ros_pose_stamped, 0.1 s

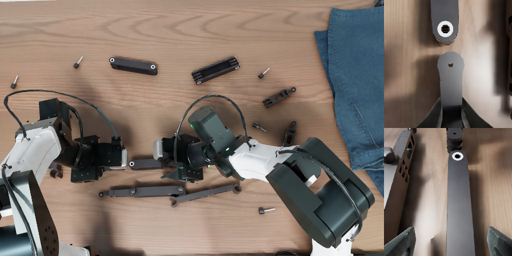R 251 99 29, -4 80 -60, 100 5 -1, 59. L 250 243 32, 1 -35 -94, -100 -3 0, 13. Camera 30 19 907, 34 1 -94, -2 -100 -2
right_pose: {position: {x: 0.2514, y: 0.0989, z: 0.0290}, orientation: {x: -0.617, y: -0.648, z: -0.306, w: 0.325}}
right_gripper: {position: 0.0590}
left_pose: {position: {x: 0.2498, y: 0.2433, z: 0.0320}, orientation: {x: 0.705, y: -0.687, z: 0.126, w: 0.123}}
left_gripper: {position: 0.0133}

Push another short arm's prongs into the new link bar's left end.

right_pose: {position: {x: 0.2578, y: 0.1059, z: 0.0269}, orientation: {x: -0.623, y: -0.640, z: -0.315, w: 0.321}}
right_gripper: {position: 0.0593}
left_pose: {position: {x: 0.2498, y: 0.2433, z: 0.0320}, orientation: {x: 0.704, y: -0.688, z: 0.127, w: 0.123}}
left_gripper: {position: 0.0000}
